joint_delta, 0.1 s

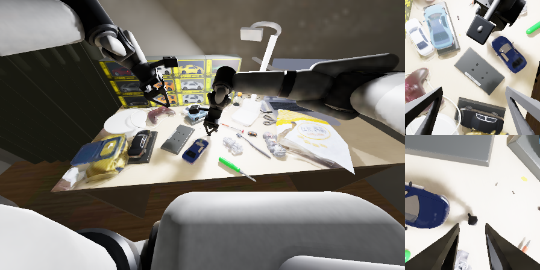R joints -75 22 -69 -98 46 72 -32, 468 26 40, 3 17 -99, 97 -25 -1, 36. L joints -87 72 -64 -109 40 41 -68, 468 201 204, 12 -41 -91, -95 -31 1, 89. Torso joints 440. Base. Camera 65 61 419, 70 0 -72, 0 -100 0

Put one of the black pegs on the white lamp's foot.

R503500505499512506522499 B500500500
